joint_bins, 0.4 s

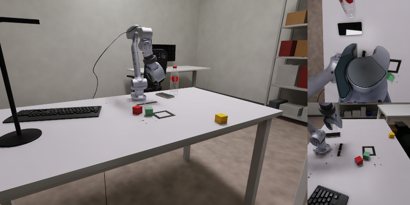R joints -3 72 -55 79 24 -10, 100 92 152, -9 41 -91, 99 10 -5, 62. Camera 1114 -517 334, -83 48 -28, 50 87 0

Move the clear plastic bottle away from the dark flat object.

174 129 110 121 137 170 155
